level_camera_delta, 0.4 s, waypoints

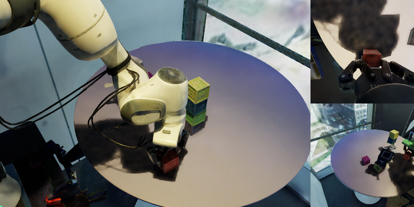R 36 780 556, -2 100 0, 83 1 56, 55. Camera 807, 0 69 72, 100 0 0

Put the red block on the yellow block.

R501499500500500499460
